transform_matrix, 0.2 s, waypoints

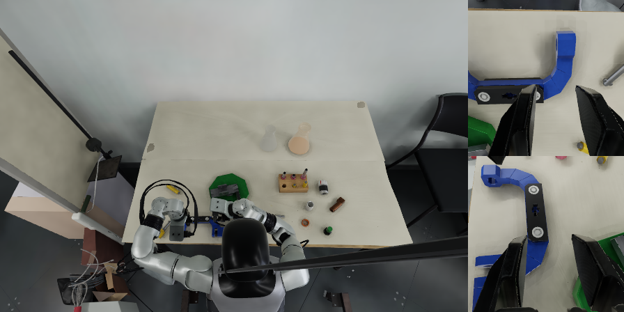R 249 118 79, 13 76 -64, 99 -11 7, 36. L 210 234 75, -1 4 -100, 5 100 4, 31. Camera -96 17 1053, 53 1 -85, -3 -100 -3
right matrix: 0.018 0.992 0.129 0.249 0.642 -0.110 0.759 0.118 0.766 0.069 -0.639 0.079; gripper: 0.036
left matrix: -0.999 0.052 -0.008 0.210 0.051 0.998 0.044 0.234 0.010 0.044 -0.999 0.075; gripper: 0.031

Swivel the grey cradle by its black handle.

right matrix: 0.130 0.964 0.230 0.249 0.621 -0.260 0.739 0.077 0.773 0.047 -0.633 0.099
left matrix: -0.999 0.052 -0.007 0.210 0.051 0.998 0.044 0.234 0.010 0.043 -0.999 0.075; gripper: 0.033
